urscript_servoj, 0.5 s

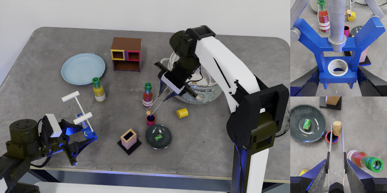R joints 23 115 111 -82 -22 -117, 346 -85 153, -14 38 -92, 63 75 21, 27. L joints -9 34 12 -9 39 23, 203 159 117, 54 -73 -42, -80 -59 0, 46. Camera -78 -30 726, 58 2 -81, 5 -100 1
servoj([0.3974, 2.0083, 1.9376, -1.4304, -0.3891, -2.0422]) # right
rq_move(177) # right
servoj([-0.1498, 0.6017, 0.2148, -0.1607, 0.6850, 0.3999]) # left
rq_move(122) # left

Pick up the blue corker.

servoj([0.4470, 2.1174, 1.9202, -1.4186, -0.6794, -1.9114]) # right
rq_move(255) # right
rq_move(255) # left
